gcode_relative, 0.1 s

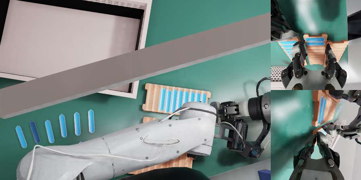R 275 -239 21, 13 80 -58, 9 58 81, 0. L 224 -181 28, -6 -12 -99, -92 39 0, 63. Camera 205 -17 1186, 15 -4 -99, -23 -97 0

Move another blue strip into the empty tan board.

T2 G91 G1 X12.6 Y6.3 Z5.2 A-0.4 B0.2 C0.5 S62.8
